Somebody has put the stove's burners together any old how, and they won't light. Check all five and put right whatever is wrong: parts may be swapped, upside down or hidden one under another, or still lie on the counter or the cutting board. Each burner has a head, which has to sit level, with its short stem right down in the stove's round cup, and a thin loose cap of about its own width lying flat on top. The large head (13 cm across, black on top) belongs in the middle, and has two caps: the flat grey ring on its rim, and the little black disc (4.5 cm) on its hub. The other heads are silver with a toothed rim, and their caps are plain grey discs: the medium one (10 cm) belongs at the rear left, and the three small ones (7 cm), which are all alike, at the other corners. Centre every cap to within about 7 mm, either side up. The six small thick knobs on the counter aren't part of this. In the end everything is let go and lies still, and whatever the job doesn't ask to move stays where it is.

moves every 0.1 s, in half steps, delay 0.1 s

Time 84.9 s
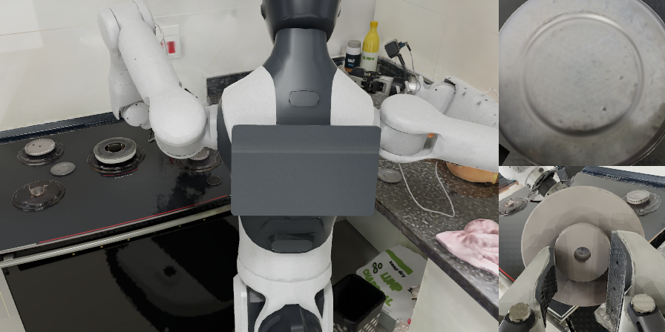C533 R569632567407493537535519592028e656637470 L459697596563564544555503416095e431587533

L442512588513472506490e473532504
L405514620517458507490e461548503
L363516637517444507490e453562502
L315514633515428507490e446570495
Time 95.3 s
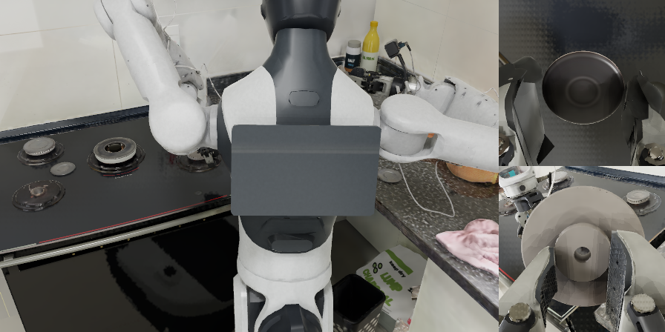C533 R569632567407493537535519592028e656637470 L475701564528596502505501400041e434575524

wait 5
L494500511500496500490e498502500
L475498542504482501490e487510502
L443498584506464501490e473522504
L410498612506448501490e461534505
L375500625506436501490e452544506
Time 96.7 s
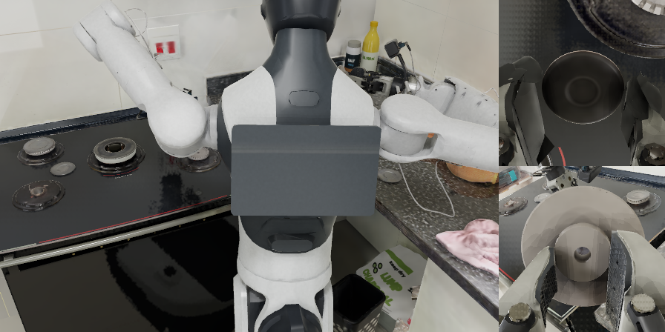C533 R569632567407493537535519592028e656637470 L434700597518596522569504427040e420587523

L310510518496434497490e456550486
L338508501498444498490e464542486
L374506491498458500490e474530487
L424502491498476500490e485518493
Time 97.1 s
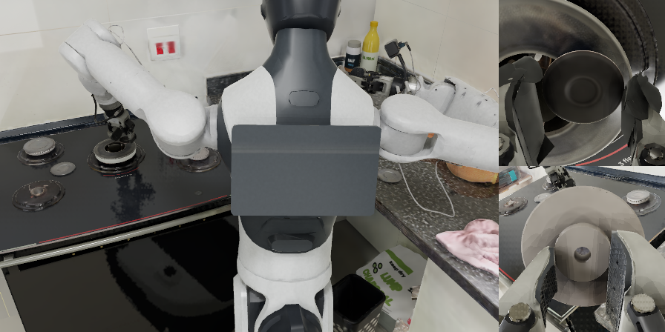C533 R569632567407493537535519592028e656637470 L399702601509596526593501464040e412596521

L468500497500490500490e494508497
L494500501
hold
hold
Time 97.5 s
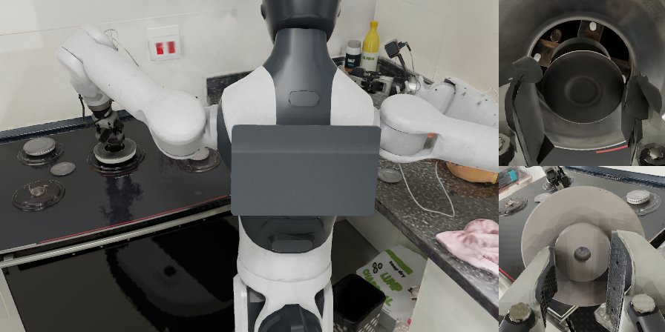C533 R569632567407493537535519592028e656637470 L392702600507596527596501471040e410598520

hold
L496510497
L495520495
L495526495
L496526499
L498516502
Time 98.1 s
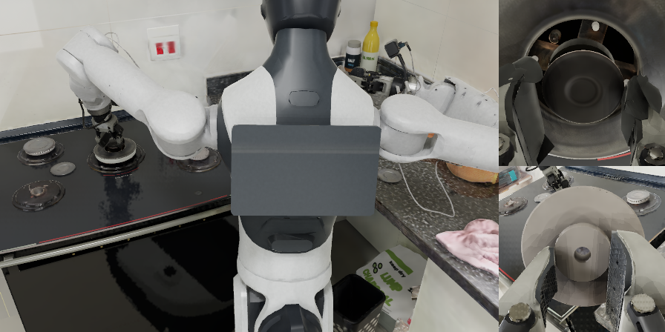C533 R569632567407493537535519592028e656637470 L392706599507596527596501471040e410600521

L500508502
L500502502500502500514
L500502500500502500512
L500490500500500500510
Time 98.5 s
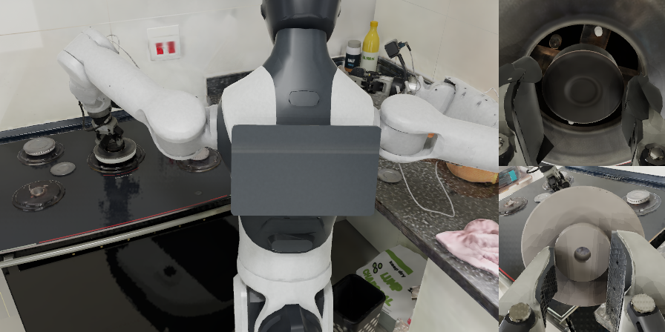C533 R569632567407493537535519592028e656637470 L391707599508596527596501471045e410600521

L500474500
L500442502502500500539
L502418502502500500539
L501444504502500498526
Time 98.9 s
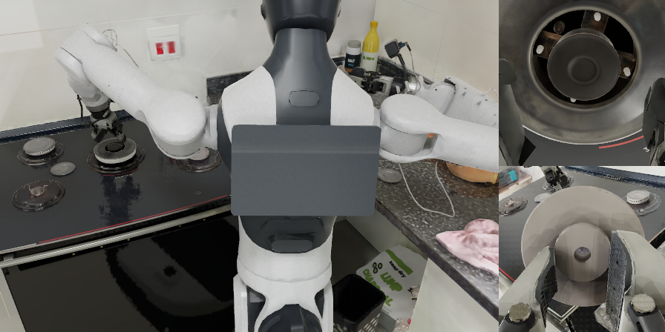C533 R569632567407493537535519592028e656637470 L391700599507596526596501471073e410598519

L501480504502500498507
hold
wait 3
L523502506501502496500e503500505
L589508523505508481500e508502514
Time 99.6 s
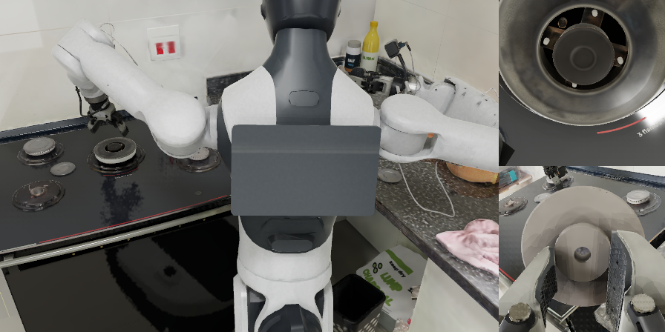C533 R569632567407493537535519592028e656637470 L393695599509596527596500471089e410595518

L683512543509518459500e516506527
L769508542510524441500e522510538
L833490524509526424500e528514547
L710490503504518452500e519510530
